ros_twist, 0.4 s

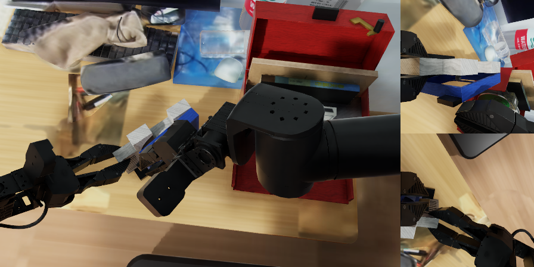R 311 165 162, -3 48 -88, 56 74 39, 9. L 337 243 96, 55 -61 -58, -74 -67 0, 26. Camera 155 49 835, 33 4 -94, 11 -99 0

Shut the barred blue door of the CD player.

right_twist: {linear: {x: 0.032, y: 0.054, z: -0.001}, angular: {x: 0.09, y: 0.24, z: -0.30}}
right_gripper: {position: 0.008}
left_twist: {linear: {x: 0.000, y: 0.000, z: 0.001}, angular: {x: 0.00, y: 0.00, z: 0.00}}
left_gripper: {position: 0.000}
